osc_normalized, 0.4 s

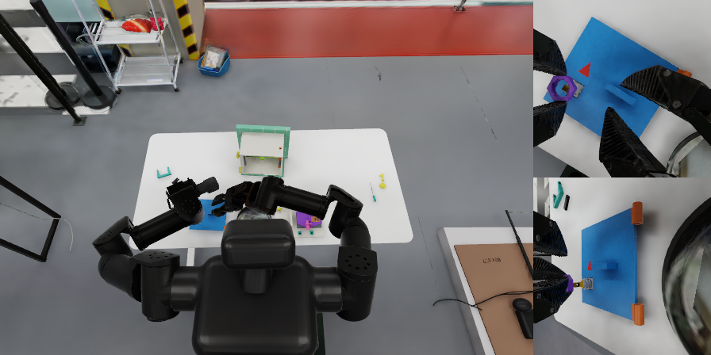R 383 207 89, 3 71 -71, -100 4 -1, 25. L 355 279 62, 0 1 -100, -87 -50 0, 30. Camera -122 -30 1256, 49 1 -87, 1 -100 -1

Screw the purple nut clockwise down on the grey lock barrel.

[-0.001, 0.038, -0.176, -0.002, 0.006, 0.011, 0.45, 0.000, 0.000, 0.000, 0.000, 0.000, 0.000, 1.00]
